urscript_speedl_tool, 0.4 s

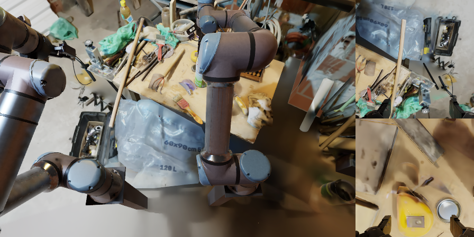R 116 871 916, -2 100 1, -18 0 -98, 88. L -429 536 528, -3 88 47, -100 -1 -6, 88. Camera 962, -2 89 46, 100 2 0

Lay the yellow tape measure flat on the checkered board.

speedl(in_tool([0.000, 0.002, 0.000, 0.01, 0.00, 0.01]), a=5) # right
rq_move(0) # right
speedl(in_tool([0.000, 0.000, 0.000, 0.00, 0.00, 0.00]), a=5) # left
rq_move(0) # left
